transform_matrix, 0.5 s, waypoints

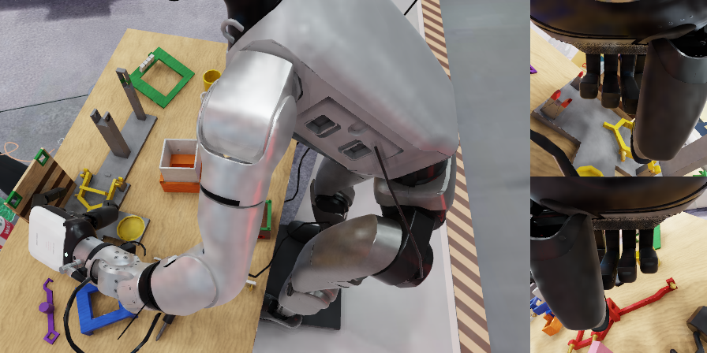R 70 -184 236, 4 66 -75, 99 8 13, 55, tips 8 73 203, -10 183 199, -14 79 131, -32 79 122, -51 87 115. L 326 107 235, 2 -93 -37, -98 5 -18, 69, tips -49 -68 186, -71 -194 182, -50 -79 119, -66 -78 108, -83 -83 96. Camera -54 359 879, 8 -48 -87, -99 -17 0
right matrix: -0.142 0.989 0.044 0.070 0.749 0.078 0.658 -0.184 0.647 0.126 -0.752 0.236; gripper: 0.055; thumb: 0.008 0.073 0.203; index: -0.010 0.183 0.199; middle: -0.014 0.079 0.131; ring: -0.032 0.079 0.122; little: -0.051 0.087 0.115
left matrix: -0.186 -0.982 0.021 0.326 -0.370 0.050 -0.928 0.107 0.910 -0.181 -0.372 0.235; gripper: 0.069; thumb: -0.049 -0.068 0.186; index: -0.071 -0.194 0.182; middle: -0.050 -0.079 0.119; ring: -0.066 -0.078 0.108; little: -0.083 -0.083 0.096

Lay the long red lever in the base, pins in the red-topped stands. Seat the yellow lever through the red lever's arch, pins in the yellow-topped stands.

right matrix: -0.142 0.989 0.045 0.070 0.749 0.078 0.658 -0.184 0.647 0.127 -0.751 0.236; gripper: 0.050; thumb: 0.008 0.073 0.202
left matrix: -0.188 -0.982 0.023 0.328 -0.362 0.047 -0.931 0.107 0.913 -0.183 -0.364 0.237; gripper: 0.065; thumb: -0.049 -0.068 0.185; index: -0.071 -0.195 0.182
